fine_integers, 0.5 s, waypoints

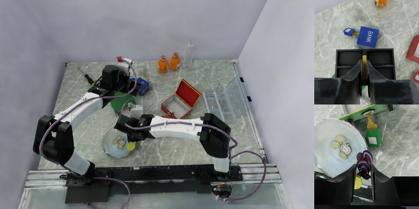R 171 91 101, 47 21 -85, 18 -97 -14, 26. L 421 124 191, 79 -35 -50, -41 -91 -1, 7. Camera -175 -1 952, 52 -2 -85, -3 -100 0
17138,9100,10139,-28511,-2022,-7536,2600,42095,12408,19079,24977,-5333,14518,696

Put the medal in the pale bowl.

17787,15111,6772,-28856,5713,-9464,0,42104,12404,19085,24932,-5447,14517,0
